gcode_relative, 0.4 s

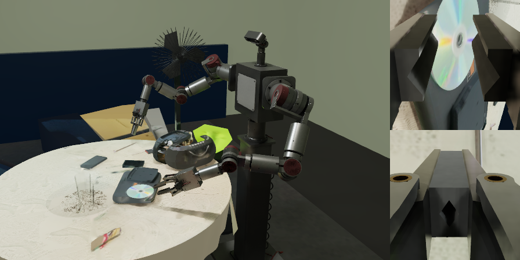R 593 -407 93, 40 26 -88, 56 -83 1, 0. L 618 339 92, 72 -53 -45, 37 -26 89, 21. Camera 930 1682 870, -32 -88 -34, -94 34 0

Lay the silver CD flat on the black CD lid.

T1 G91 G1 X-23.7 Y30.6 Z29.8 A0.1 B0.1 C-0.8 S0.0
T2 G91 G1 X21.6 Y7.2 Z-19.9 A-2.1 B-5.1 C-2.3 S19.8
